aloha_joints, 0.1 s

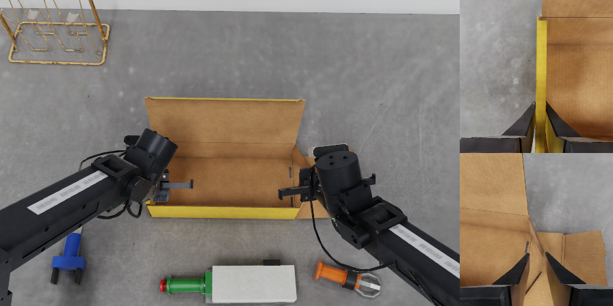R joints 26 79 41 -5 12 13, 350 -169 96, 70 13 -70, 16 -99 -3, 18. L joints -30 99 61 -33 -12 -28, 338 144 42, 37 1 -93, 0 -100 -1, 8. Camera 1 -3 853, 45 -1 -89, 1 -100 1
[-0.530, 1.723, 1.071, -0.568, -0.214, -0.485, 0.10, 0.449, 1.386, 0.714, -0.088, 0.201, 0.228, 0.21]

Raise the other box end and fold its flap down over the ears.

[-0.530, 1.723, 1.071, -0.568, -0.214, -0.486, 0.00, 0.302, 1.322, 0.675, -0.067, -0.054, -0.010, 0.14]
